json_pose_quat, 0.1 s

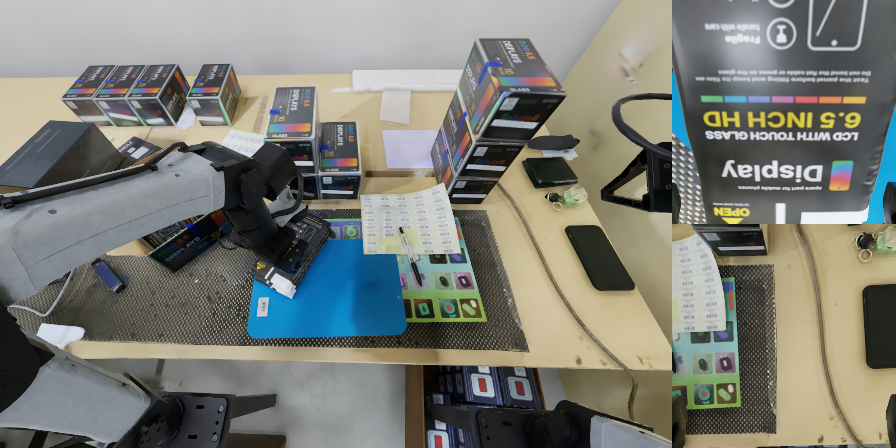R 274 -358 297, 44 1 -90, -1 -100 -1, 98. L 280 154 70, -3 -6 -100, -46 -88 6, 97. Camera 61 11 560, 52 4 -85, 4 -100 -2
{"right": {"position": [0.274, -0.358, 0.297], "rotation": [0.004, -0.974, 0.004, -0.226], "gripper": 0.098}, "left": {"position": [0.280, 0.154, 0.070], "rotation": [0.031, 0.970, -0.239, -0.008], "gripper": 0.097}}

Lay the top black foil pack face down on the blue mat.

{"left": {"position": [0.281, 0.152, 0.062], "rotation": [0.031, 0.970, -0.241, -0.006], "gripper": 0.098}}
